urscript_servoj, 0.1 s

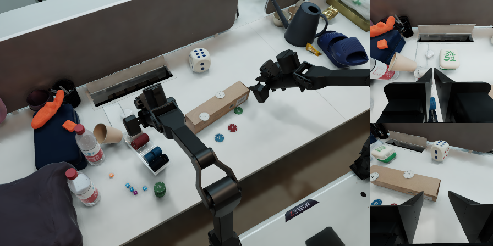R joints 19 103 66 -4 -4 -3, 462 -128 119, 69 32 -65, 42 -91 0, 51. L joints 0 104 80 -20 -7 0, 504 324 163, 71 13 -69, 9 -99 -8, 3. Camera -59 472 981, 48 -26 -84, -48 -88 0
servoj([0.3356, 1.8008, 1.1527, -0.0629, -0.0729, -0.0599]) # right
rq_move(103) # right
servoj([-0.0068, 1.8214, 1.3921, -0.3404, -0.1304, -0.0068]) # left
rq_move(247) # left

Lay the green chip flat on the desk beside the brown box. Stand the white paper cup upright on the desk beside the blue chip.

rq_move(99) # right
servoj([0.0105, 1.8375, 1.3910, -0.3295, -0.1487, -0.1315]) # left
rq_move(202) # left
